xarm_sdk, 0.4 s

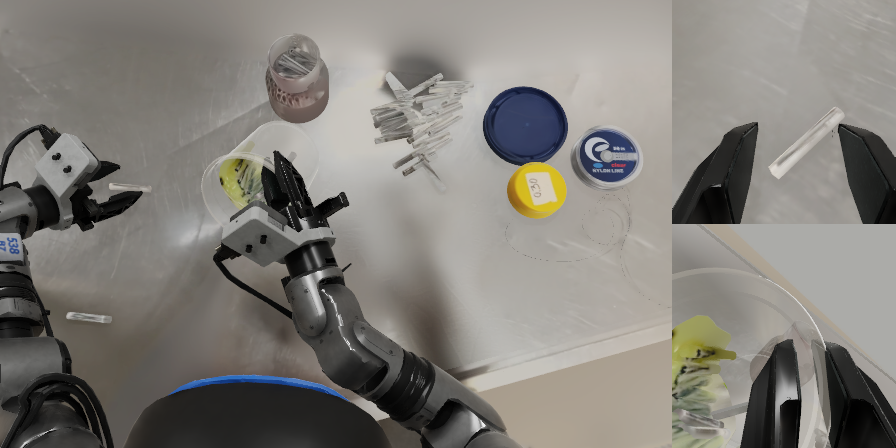R 324 48 143, 93 36 -5, 32 -73 60, 10. L 345 258 17, 52 -55 -66, -73 -69 0, 45. Camera 106 -21 700, 26 0 -96, 2 -100 0
right.set_servo_cartesian([323.7, 47.6, 142.5, 95.0, -52.8, 107.3])
right.set_gripper_position(106)
left.set_servo_cartesian([344.7, 258.4, 17.1, 179.7, -48.9, -46.3])
left.set_gripper_position(469)

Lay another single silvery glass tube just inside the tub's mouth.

right.set_servo_cartesian([323.7, 47.6, 142.7, 95.1, -52.8, 107.2])
right.set_gripper_position(0)
left.set_servo_cartesian([341.7, 258.8, 6.4, 179.4, -48.1, -46.4])
left.set_gripper_position(0)
